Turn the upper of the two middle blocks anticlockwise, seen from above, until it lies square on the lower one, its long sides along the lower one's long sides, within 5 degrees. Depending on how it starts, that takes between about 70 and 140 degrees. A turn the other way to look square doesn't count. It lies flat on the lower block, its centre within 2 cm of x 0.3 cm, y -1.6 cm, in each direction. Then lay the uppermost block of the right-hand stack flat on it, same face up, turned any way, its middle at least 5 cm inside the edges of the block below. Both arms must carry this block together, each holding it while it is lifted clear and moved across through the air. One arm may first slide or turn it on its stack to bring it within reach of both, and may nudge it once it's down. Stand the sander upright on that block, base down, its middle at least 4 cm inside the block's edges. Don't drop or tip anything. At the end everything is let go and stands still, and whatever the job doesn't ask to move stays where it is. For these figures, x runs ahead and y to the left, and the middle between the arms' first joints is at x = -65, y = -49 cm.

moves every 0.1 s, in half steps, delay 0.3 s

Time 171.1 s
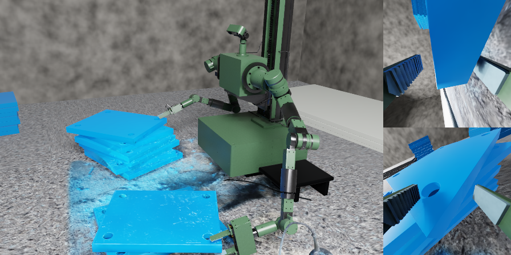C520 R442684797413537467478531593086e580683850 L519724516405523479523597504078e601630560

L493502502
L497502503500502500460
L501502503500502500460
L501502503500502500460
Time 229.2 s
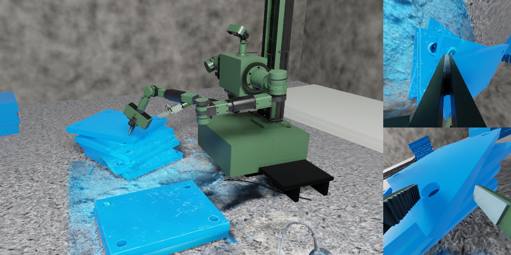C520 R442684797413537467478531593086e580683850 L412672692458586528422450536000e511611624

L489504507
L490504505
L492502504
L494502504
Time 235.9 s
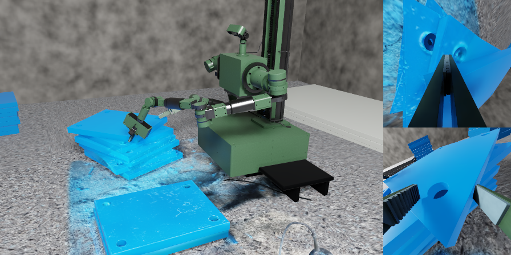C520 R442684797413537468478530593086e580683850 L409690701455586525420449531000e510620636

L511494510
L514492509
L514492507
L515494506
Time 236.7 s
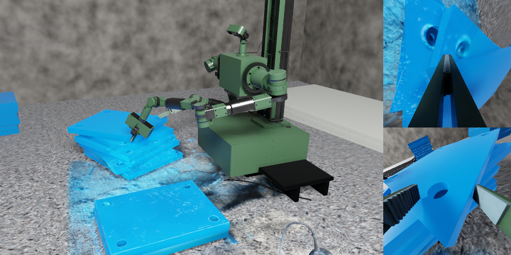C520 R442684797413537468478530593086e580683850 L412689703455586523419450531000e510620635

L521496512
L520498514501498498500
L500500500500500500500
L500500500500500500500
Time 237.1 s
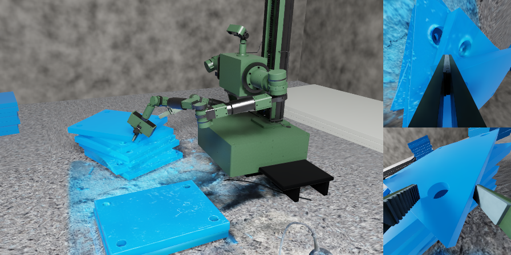C520 R442684798413537468478530593087e580683850 L414688702454586521419450529000e511619633

L514498537508502496500
L502500513
L489502500
L491502501
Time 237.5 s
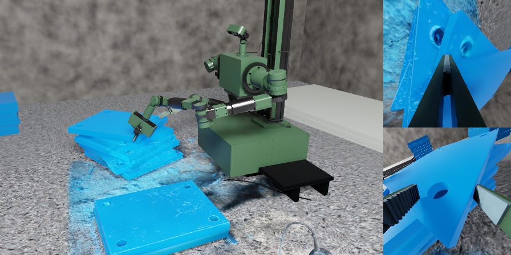C520 R442684798413537468478529593087e580683850 L415688703454586520418450528000e511619632

hold
hold
hold
L495498490500504500500
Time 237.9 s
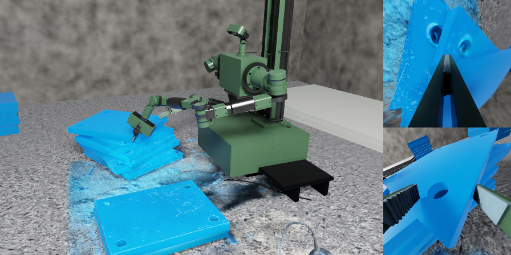C520 R442684798413537468478529593087e580683850 L414688704455586522418450527000e511619634

L493496478502506501500
L491496473502506501500
L494498481
L500512494
L503524499
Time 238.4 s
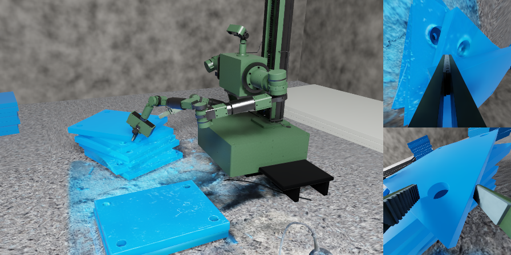C520 R442684798413537468478529593087e580683850 L414688702455586524419449530000e511620633

L503518499
L504506506
L504500512
L504498512
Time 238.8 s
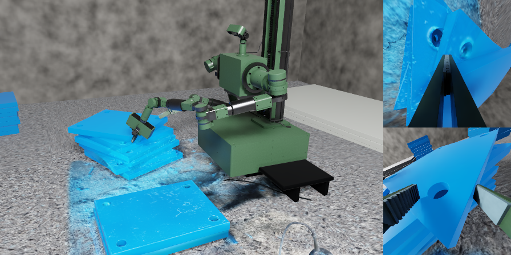C520 R442684798413537468478529593087e580683850 L414690702456586526419449531000e511621632

L505494510
L505492510
L504492512
L507490511
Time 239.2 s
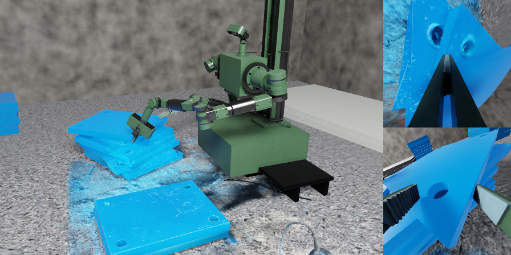C520 R442684798413537468478529593087e580683850 L415690703456586526419449529000e511621632

L510492512500498500500
L512492513500496500500
L513492516
L513492517503498499500
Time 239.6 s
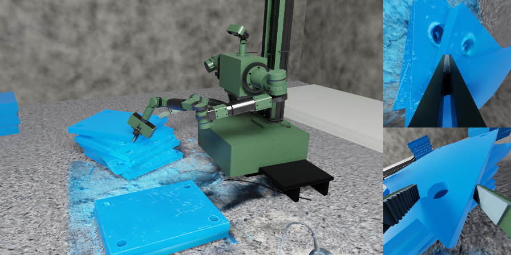C520 R442684798413537468478529593087e580683850 L415689703455586523419450530000e511620632

L514490520
L500500500500500500500
L500500500500500500500
L503496516
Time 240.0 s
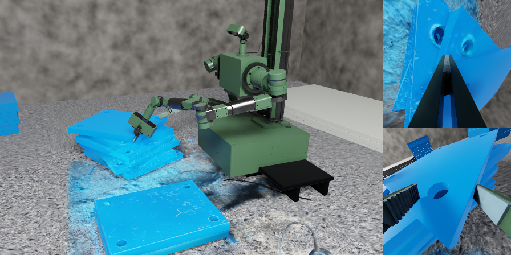C520 R442684798413537468478529593088e580683850 L416689703454586521418450529000e511620632

hold
L494504498
L495504496
hold
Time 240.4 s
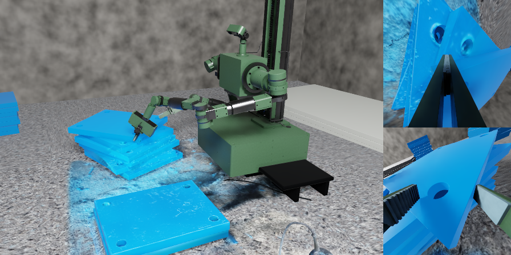C520 R442684798413537468478529593088e580683850 L416688703454586521418450528000e511620632

hold
hold
L500496500500502500500
L500492500503506499500
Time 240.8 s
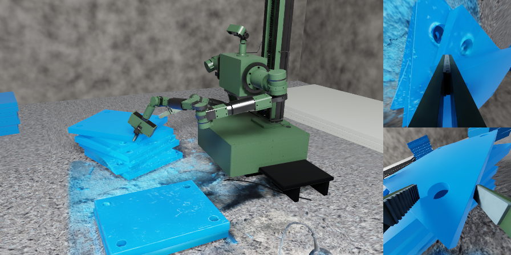C520 R442684798413537468478529593088e580683850 L415688704454586522418449528000e511620632

L499490502
L501490503
L504492506
L507492509500498500500
L509492512
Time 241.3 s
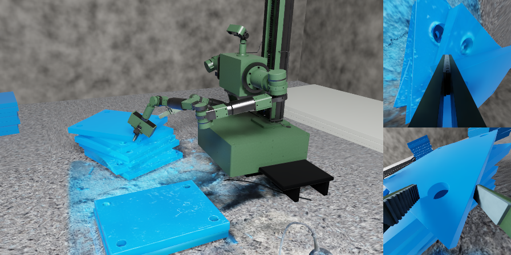C520 R442684798413537468478529593088e580683850 L416688703456586524419450530000e511620632

L510492514500498500500
L510490514502496501500
L511490517
L500500500500500500500
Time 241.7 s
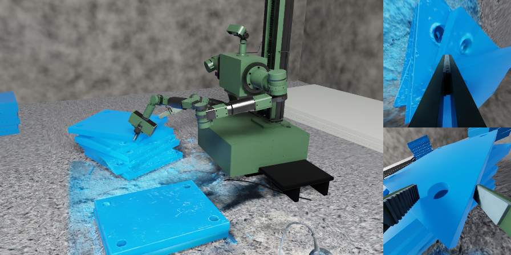C520 R442684798413537468478529593088e580683850 L417687703455587521418450528000e511619631

L500500500500500500500
L510488536509502499500
L500498511
hold
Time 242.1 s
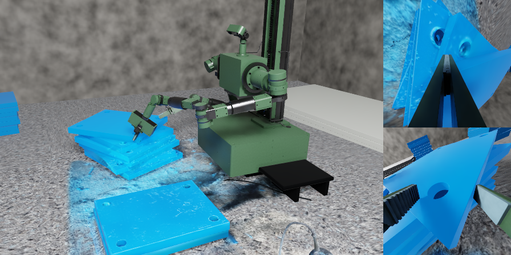C520 R442684798413537468478529593088e580683850 L417686703454586521418450527000e511619631

hold
hold
L495498492
L492498480
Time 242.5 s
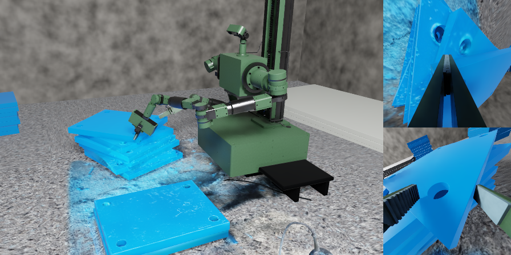C520 R442684798413537468478529593088e580683850 L417686703454586521418450527000e511619631

L494498483
L500498487499500502500
L508496490501502504500
L516496487504504508500
L520494482505504510500
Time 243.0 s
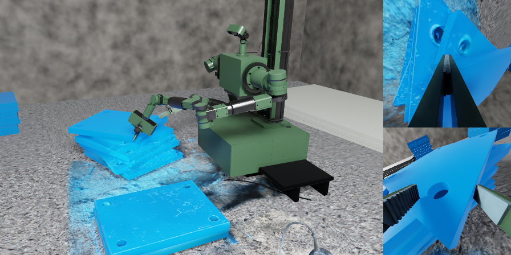C520 R442684798413537468478529593088e580683850 L417686702454586523418449527000e512620628

L514496484504502508500
L516498491503502516514
L518498496504502523510
L515500493504504518500
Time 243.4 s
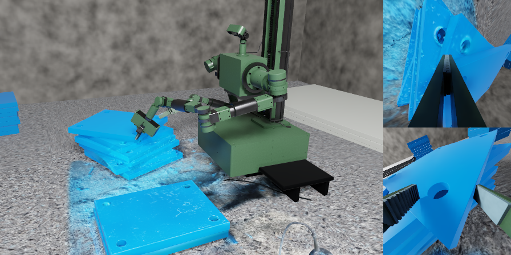C520 R442684798413537468478529593088e580683850 L420685700450583527422444528000e515622620

L515500495502502518509
L514500497503502522510
L516502497503502522500
L510502495502500513500
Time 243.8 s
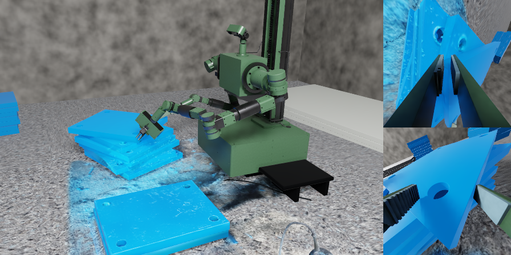C520 R442684798413537468478529593088e580683850 L423683700440574530431433527014e520627614

L508502501501502515512
L508502503503502520512
L511504504503502520500
L508504501502502511500
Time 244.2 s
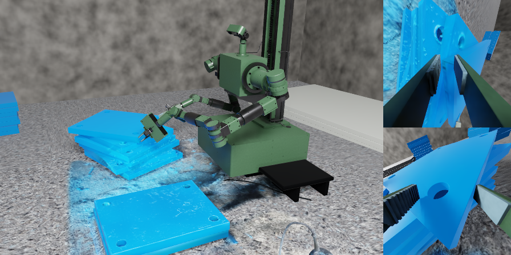C520 R442684798413537468478529593088e580683850 L425682700429563532443422527029e526637609

L503504503503502516512
L503506503503502522512e546570508
L507510505503502520500
L505510504503502520511
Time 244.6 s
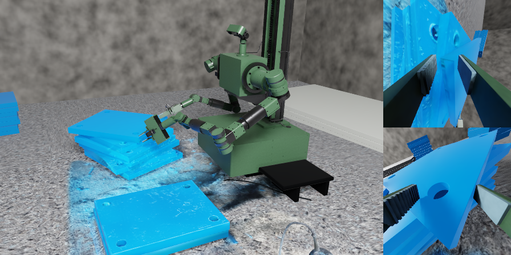C520 R442684798413537468478529593088e580683850 L426682701422552535454415526041e533647608

L502508505504504525511
L502510505504504523500e563578532
L501512503503502516507e553566534
L499512504504500512507
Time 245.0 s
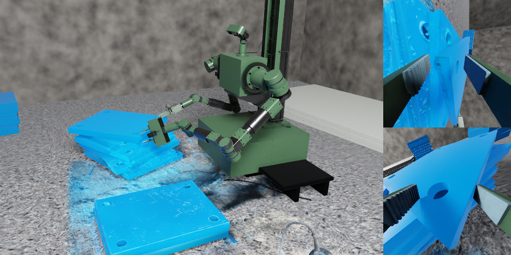C520 R442684798413537468478529593088e580683850 L427683702415537538470408524056e543660611

L495510502502502511500
L497508503501502509500
L497506501501500509500
L497504501501500509500e527530531
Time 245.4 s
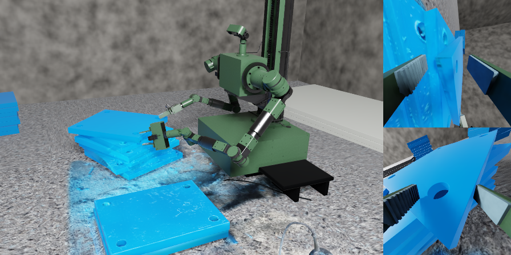C520 R442684798413537468478529593088e580683850 L427686703413527541481405523063e552671617

L497504501
hold
hold
hold
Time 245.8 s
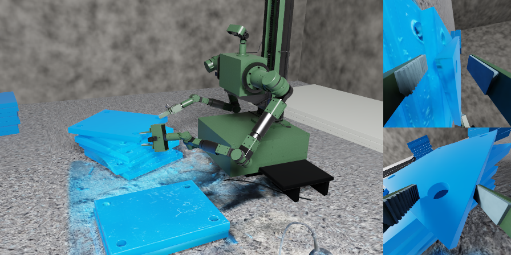C520 R442684798413537468478529593088e580683850 L426687703412522541486404523063e556675621

hold
L495504502
L488504504
L485504505
L487504506
L489504507
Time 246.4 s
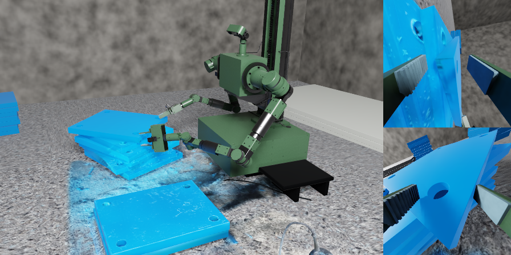C520 R442684798413537468478529593088e580683850 L425687704412522541486404523063e556676622

L490502505
L490502505
L495502502
L495500502502500501492
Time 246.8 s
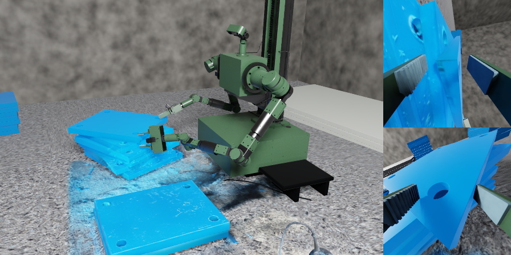C520 R442684798413537468478529593088e580683850 L423689705412523541486404523063e554676625

L492500504502500501492
L492502504
L492502504
L492502504
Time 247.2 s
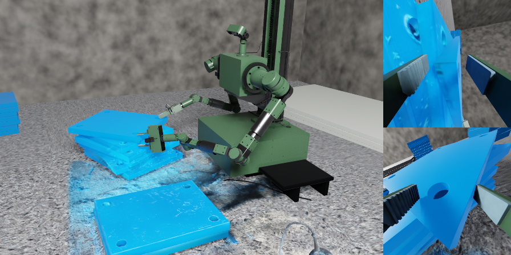C520 R442684798413537468478529593088e580683850 L421688705411522541486403522058e554676626

L492502504
L494502504
L494502504
L492502504
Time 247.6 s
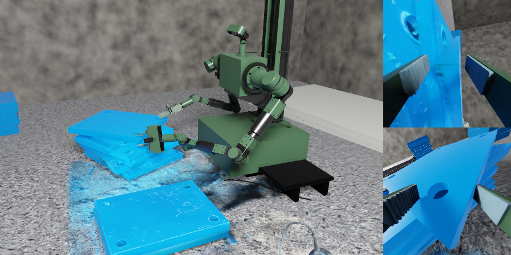C520 R442684798413537468478529593088e580683850 L420689706412522541486403522056e553676628

L492500504
L495500502
L498500499500500500460
L498500499500500500460
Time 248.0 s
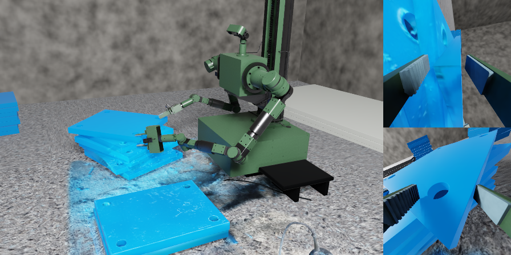C520 R442684798413537468478529593088e580683850 L418690707412522541486403522056e552676629

L500500500500500500460
L500500500500500500460
L498500499498500499460
hold
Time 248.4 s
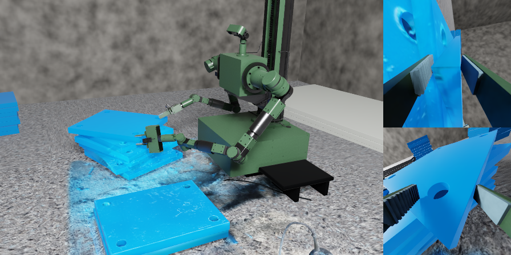C520 R442684798413537468478529593088e580683850 L418690707412522541486403522042e552676630

hold
hold
hold
L500498500
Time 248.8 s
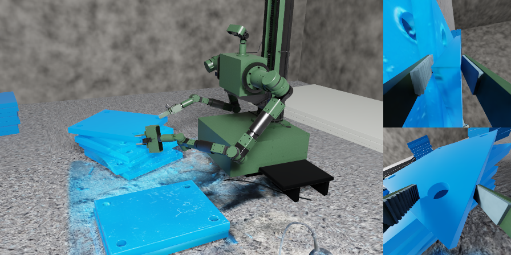C520 R442684798413537468478529593088e580683850 L418690707412522541486403522043e551675629

hold
L501496498
L500494500
L498494499
L500494500
L500494500
L500492500
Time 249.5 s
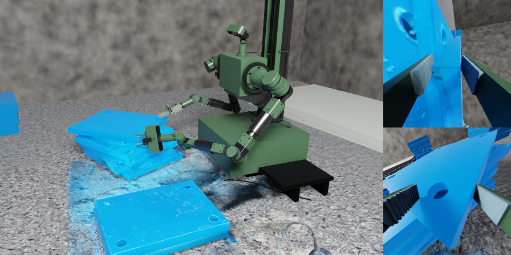C520 R442684798413537468478529593088e580683850 L418690707412523541485404522043e551675629

L500492500
L500492500
L500490500
L499490502
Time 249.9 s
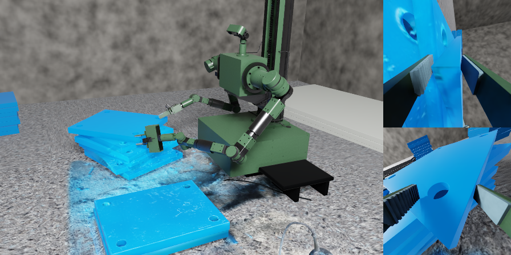C520 R442684798413537468478529593088e580683850 L418690707412524541484404522043e550674628

L499490502
L499490502
L500490500
L500492500
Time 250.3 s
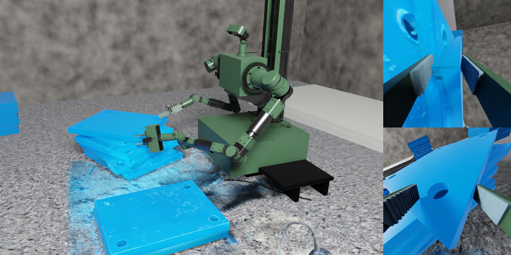C520 R442684798413537468478529593088e580683850 L418689707412524540484404523043e550674628

L501492503
L503492503
L507492505e508508507
L500500500500500500490
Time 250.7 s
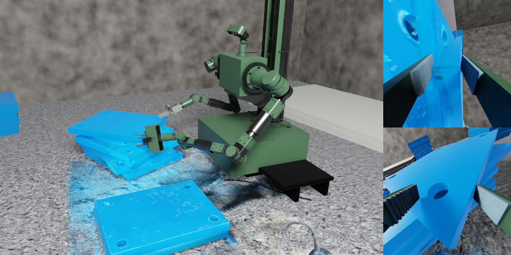C520 R442684798413537468478529593088e580683850 L418689707412525540484404523043e550674627

L500500500500500500490
L487514484
L481506487
L465506479
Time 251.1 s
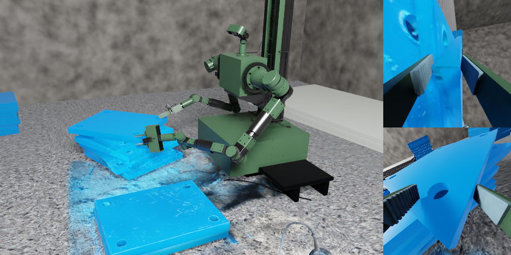C520 R442684798413537468478530593088e580683850 L418690706412524540483404522043e550674627

L449504475
L434506471493498502461
L419502472490500505461
L410504478486500508463
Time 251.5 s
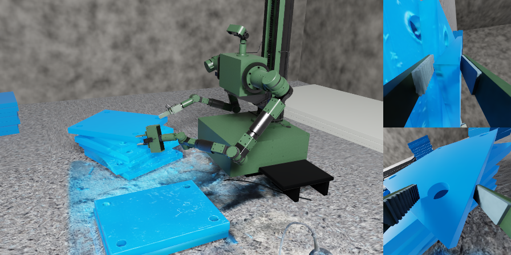C520 R442684798413537468478530593088e580683850 L421689705412525541481404518040e551674624

L394508474482500508469
L380524467481498506486
L391522460484498503500
L444492479493500502500
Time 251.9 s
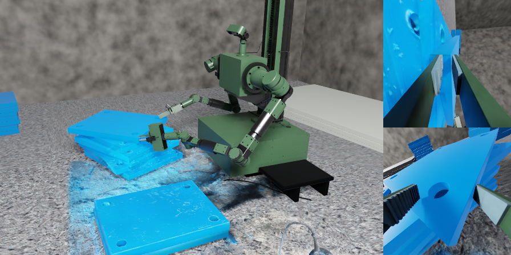C520 R442684797413537467478530593087e580683850 L421687702412524541482403517000e551673622

L410504467494494500500
L456486482e480490520
hold
hold
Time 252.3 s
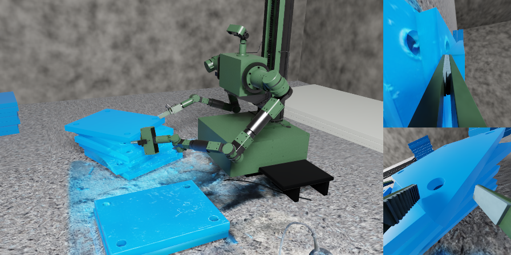C520 R442684797413537467478530593087e580683850 L406689697411525539483404523000e545669626

hold
hold
R504490506 L503498499
R507482511 L504494495
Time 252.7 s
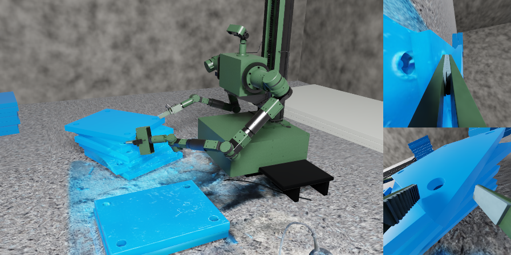C520 R442684797413537467478530593087e580683850 L406689699411525539484404524000e543668627

R506478513 L504492495
R505480517 L503492492
R504478518 L502492494
R506478519 L503492492
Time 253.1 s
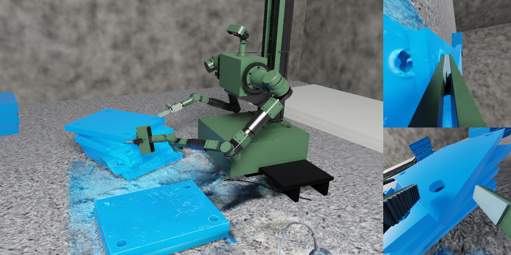C520 R443681798413537467478531593087e580682851 L407688699412524540484404523000e543668626

R504486512 L502494494
R499490515496500499500 L498496495499500496500
R494488521492502497500 L498496495499500491500
R493486525492502497500 L495494492497500490500
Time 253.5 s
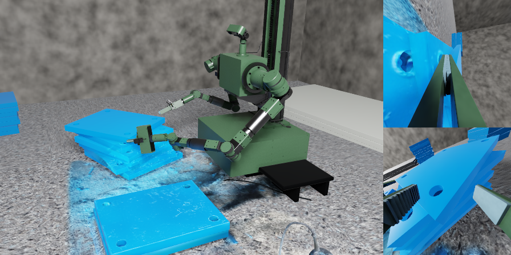C520 R443677802413537467478531593087e579682855 L407687698412524540484404523000e542666623

R494484523492500497500 L495494492497498490500e477468481
R494486523492500497500 L495492492497498490500e478470485
R494486523492502497500 L496494494497500490500
R494492515 L496496494
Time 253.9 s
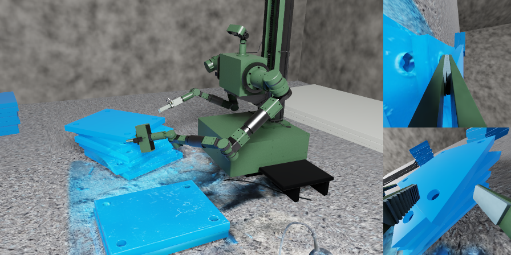C520 R442674806413536466480536591087e578681858 L407686697413530539478405524000e539661619

R492494516494500500500 L495496496498500495500
R489496519492500499500 L496498499499500491500
R487496525491502497500e488498515 L494494498499500491500
R485494524491502497500 L494494498497500490500
